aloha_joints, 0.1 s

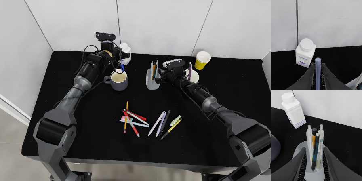R joints 26 102 -68 7 0 -1, 463 -67 160, 77 42 -48, 41 -90 -12, 20. L joints -20 103 -95 0 30 -11, 514 133 232, 76 -27 -58, -21 -96 17, 7. Camera -48 51 900, 48 0 -88, 2 -100 1
[-0.346, 1.795, -1.651, -0.001, 0.530, -0.191, 0.07, 0.457, 1.776, -1.192, 0.131, 0.000, -0.017, 0.21]

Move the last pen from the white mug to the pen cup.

[-0.422, 1.793, -1.712, 0.009, 0.566, -0.142, 0.00, 0.401, 1.729, -1.215, -0.039, 0.154, 0.132, 0.26]
